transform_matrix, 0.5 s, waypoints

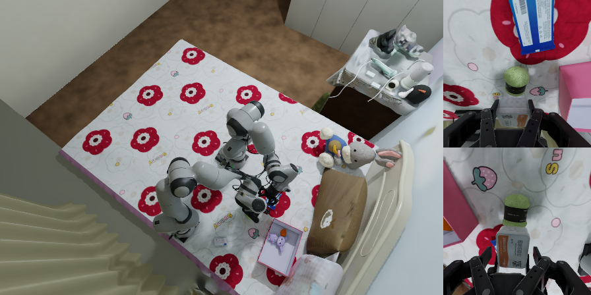R 326 94 164, 3 24 -97, -99 11 0, 82. L 331 123 150, -10 -60 -79, 99 -14 -2, 59. Camera 296 -279 1729, -24 32 -91, 80 60 0
right matrix: -0.110 -0.994 0.028 0.326 -0.965 0.113 0.237 0.094 -0.238 -0.001 -0.971 0.164; gripper: 0.082
left matrix: 0.100 0.990 -0.102 0.331 0.784 -0.142 -0.605 0.123 -0.613 -0.019 -0.790 0.150; gripper: 0.059

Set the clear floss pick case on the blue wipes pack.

right matrix: -0.131 -0.991 0.023 0.327 -0.964 0.132 0.229 -0.010 -0.230 0.008 -0.973 0.224
left matrix: 0.110 0.990 -0.085 0.330 0.781 -0.139 -0.609 0.123 -0.614 0.001 -0.789 0.154; gripper: 0.019
